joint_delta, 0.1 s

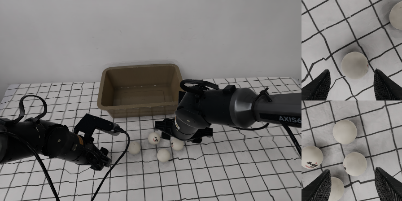R joints 45 105 -66 -20 41 66, 312 -59 80, 32 3 -95, -13 -99 -8, 51. L joints -23 88 -35 -7 22 6, 264 177 56, 29 -13 -95, -40 -92 0, 51. Camera 13 11 546, 69 2 -73, -1 -100 -3

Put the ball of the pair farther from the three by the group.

R440502361591580359501 L494554504479449522499
